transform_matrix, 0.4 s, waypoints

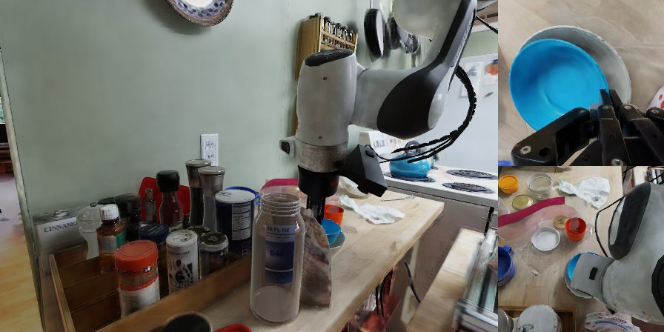R 320 346 76, 15 -23 -96, -48 83 -27, 4. Camera 64 763 315, 73 -65 -20, -67 -75 2
matrix: -0.865 -0.479 0.148 0.320 -0.501 0.835 -0.228 0.346 -0.014 -0.272 -0.962 0.076; gripper: 0.004

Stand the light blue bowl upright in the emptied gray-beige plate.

matrix: -0.865 -0.485 0.130 0.321 -0.502 0.834 -0.228 0.347 0.003 -0.262 -0.965 0.063; gripper: 0.000
